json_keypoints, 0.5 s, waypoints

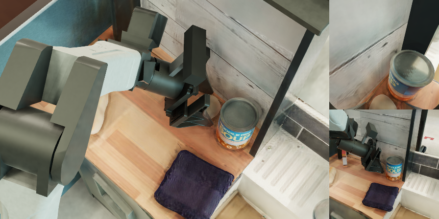R 449 50 25, 54 -68 -49, -77 -63 2, 63. Camera 104 -155 803, 33 30 -89, 67 -75 0
{"arm": {"points": [383.6, 132.4, 83.8, 481.0, 76.8, 24.1, 416.4, 24.1, 26.0]}}

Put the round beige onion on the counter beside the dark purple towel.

{"arm": {"points": [383.3, 134.5, 78.9, 481.0, 81.8, 16.8, 416.7, 27.3, 19.1]}}
